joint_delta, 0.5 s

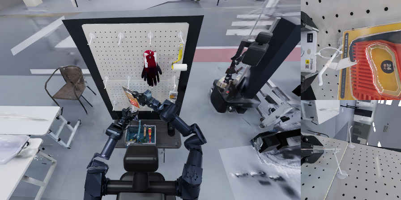R joints -66 -22 43 -101 -53 34 4, 577 94 634, 56 83 5, 81 -56 20, 2. L joints -27 21 -20 -93 26 25 -2, 660 134 341, 91 -39 -14, -39 -92 -2, 73. Camera -107 -68 1318, 67 4 -74, 2 -100 -3

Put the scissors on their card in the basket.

R500500500500500500500498 L509466471435474563708459
